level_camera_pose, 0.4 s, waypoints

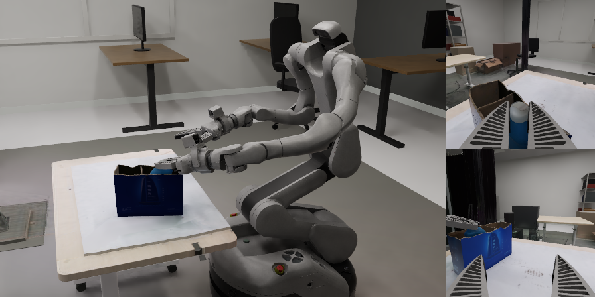R -159 637 1837, -77 14 -62, -62 -1 78, 118. L -223 630 1564, -77 29 56, 59 -1 81, 32. Base. Camera 817, 0 34 94, 100 0 0
R460659709423514438438499578118 L444658641423529556559499581032 B500500500

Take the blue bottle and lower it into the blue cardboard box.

R460659709423514438438499578120 L445657641423530557559500580057
